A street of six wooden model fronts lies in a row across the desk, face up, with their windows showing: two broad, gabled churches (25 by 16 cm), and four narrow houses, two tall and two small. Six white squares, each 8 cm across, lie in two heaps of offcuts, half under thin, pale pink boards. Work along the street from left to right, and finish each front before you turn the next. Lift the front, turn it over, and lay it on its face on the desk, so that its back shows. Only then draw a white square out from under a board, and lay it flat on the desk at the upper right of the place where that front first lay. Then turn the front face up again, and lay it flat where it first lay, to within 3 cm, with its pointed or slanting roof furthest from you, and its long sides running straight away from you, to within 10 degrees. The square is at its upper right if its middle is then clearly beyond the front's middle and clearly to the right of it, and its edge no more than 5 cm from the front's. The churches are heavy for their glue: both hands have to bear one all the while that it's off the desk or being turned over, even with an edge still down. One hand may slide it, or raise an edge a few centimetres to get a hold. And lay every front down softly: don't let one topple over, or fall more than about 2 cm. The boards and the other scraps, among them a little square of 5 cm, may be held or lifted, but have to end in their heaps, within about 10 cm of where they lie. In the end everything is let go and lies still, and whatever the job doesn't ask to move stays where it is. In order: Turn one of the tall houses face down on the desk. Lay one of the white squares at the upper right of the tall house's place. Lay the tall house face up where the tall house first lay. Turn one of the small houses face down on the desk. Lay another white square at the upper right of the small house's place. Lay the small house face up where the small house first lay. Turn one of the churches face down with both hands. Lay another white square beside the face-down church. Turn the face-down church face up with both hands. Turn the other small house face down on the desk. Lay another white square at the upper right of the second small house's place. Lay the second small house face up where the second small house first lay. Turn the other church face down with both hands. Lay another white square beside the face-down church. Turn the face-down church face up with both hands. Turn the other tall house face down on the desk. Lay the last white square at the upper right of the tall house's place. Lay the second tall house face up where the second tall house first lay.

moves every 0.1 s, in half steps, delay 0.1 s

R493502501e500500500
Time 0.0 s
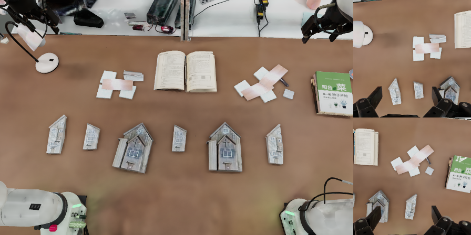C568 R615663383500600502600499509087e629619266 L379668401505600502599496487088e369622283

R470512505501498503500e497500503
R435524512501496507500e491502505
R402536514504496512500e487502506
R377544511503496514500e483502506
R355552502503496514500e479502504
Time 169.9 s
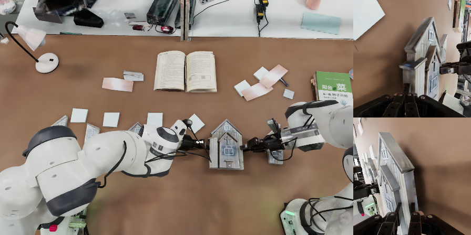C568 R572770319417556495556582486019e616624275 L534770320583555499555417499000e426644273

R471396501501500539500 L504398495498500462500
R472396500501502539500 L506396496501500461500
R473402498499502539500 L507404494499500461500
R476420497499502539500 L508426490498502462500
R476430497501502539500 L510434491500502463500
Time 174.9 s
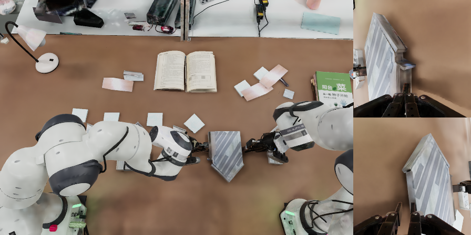C568 R577780319433574491426434510019e612624273 L533780319567574500426567500000e427650284

R517476500 L484474498
R512454498500500500540 L487454499
R510442497500500500540 L490438498
R505458498500500500540 L492458499
R504488495498500499540 L493488497
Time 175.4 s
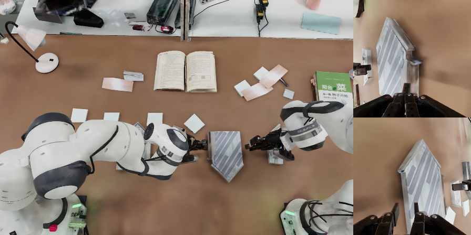C568 R580770319432573491426433510034e624620267 L531770319567574500426567500000e422644283

R502512494499498497540 L496508498
R498506499500498500540
R499498502499500502532 L502494501
R500500500500500500524
R500502500500498500515
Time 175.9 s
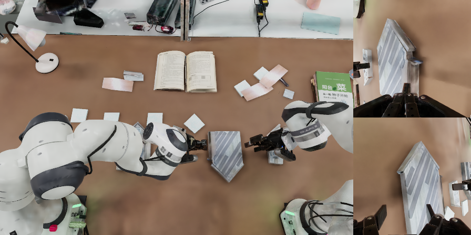C568 R580770319433573490426433510076e626619266 L531770319567574500426567500000e421643282

R500502500500500500507
hold
hold
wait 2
R500498506500498500500e500500500
R500496522503496497500e494502504
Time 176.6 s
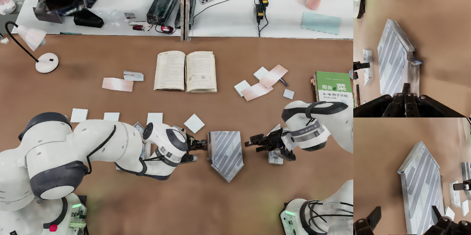C568 R580770319433573490426433510087e625619266 L530770319567574500426567500000e421642282

R503494546507490494500e485504511
R505492567508486490500e475508520
R507490585509484489500e467512528
R508488598512480487500e465516533
R508488607511476483500e464520541
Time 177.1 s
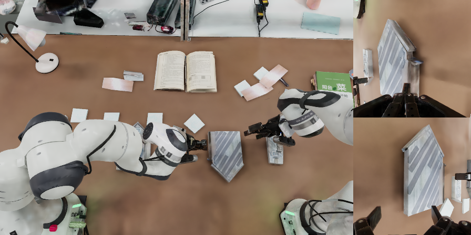C568 R582768335439579490421438495087e620621270 L530770319567574500426567500000e421642282

R510490614510474480500e465526550
R510490619510474480500e469532556
R513494622509472478500e473536562
R517498623507472477500e479542567
R515500623507472477500e486548572
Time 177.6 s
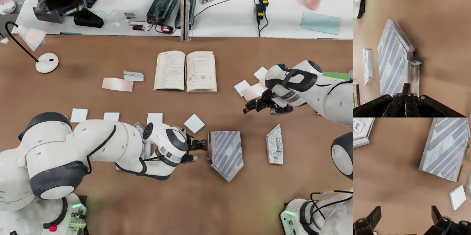C568 R585765366457589486417455468087e613629284 L530770319567574500426567500000e421642282

R522504621507474477500e495552571
R527504621507476477500e506554571
R529504620507478477500e513558570
R533504615508482480500e521558567
R537502610509486482500e525558562
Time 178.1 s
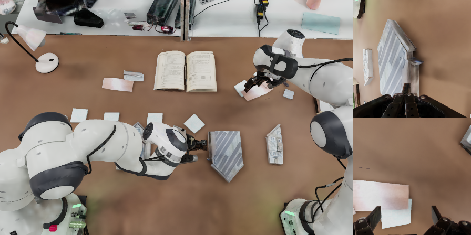C568 R592766398480597487420476445087e613643302 L530770319567574500426567500000e421642282

R544500604509490482500e531558556
R549496598509492484500e534556550
R550494589508494486500e534554544
R551492577509498489500e533548535
R547492564508500490500e530540527
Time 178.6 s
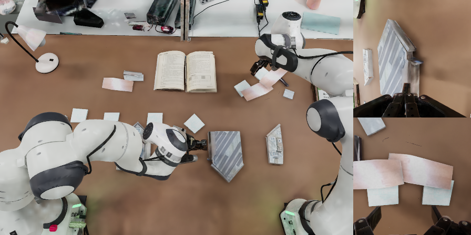C568 R605766424495600495423493437087e620656314 L530770319567574500426567500000e421642282

R540492551507500492500e524532521
R530494538505500493500e517526516
R515496521e510516508
R505498509e503506503
hold
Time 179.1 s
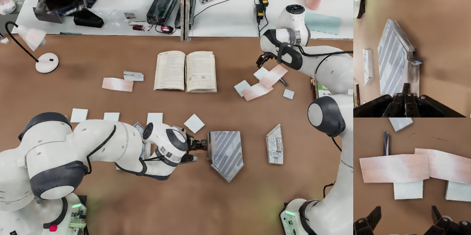C568 R613765433500600499423499436087e625663319 L530770319567574500426567500000e421642282

hold
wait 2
R500520500
R501540498
R502554501
R504550502
